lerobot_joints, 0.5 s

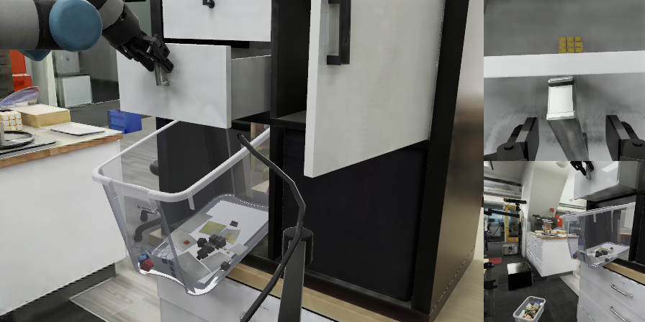R joints -194 -96 98 -141 -80 -9, 623 26 475, 76 -1 -65, -1 -100 0, 46. Camera -113 -741 570, 77 57 -28, 59 -80 0
{"j1.pos": -194.0, "j2.pos": -95.6, "j3.pos": 97.7, "j4.pos": -140.8, "j5.pos": -80.1, "j6.pos": -8.8, "grip.pos": 54}

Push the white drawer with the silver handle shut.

{"j1.pos": -192.7, "j2.pos": -89.8, "j3.pos": 92.2, "j4.pos": -141.3, "j5.pos": -81.1, "j6.pos": -7.9, "grip.pos": 55}
